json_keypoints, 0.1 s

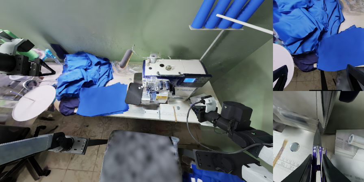R 259 -329 64, 67 25 -69, 35 -94 0, 19. L 278 447 314, 46 1 -89, 1 -100 0, 98. Camera 62 -3 566, 50 8 -86, 9 -100 -4
{"right": {"points": [178.3, -359.5, 147.5, 252.4, -311.0, 64.3, 265.9, -347.5, 64.2]}, "left": {"points": [222.6, 445.7, 420.4, 278.4, 387.4, 313.7, 277.5, 505.6, 314.1]}}

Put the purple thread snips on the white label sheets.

{"right": {"points": [173.9, -392.8, 136.4, 237.3, -335.2, 50.6, 254.2, -364.5, 50.2]}, "left": {"points": [222.6, 445.7, 420.5, 278.4, 387.5, 313.9, 277.5, 505.7, 314.3]}}
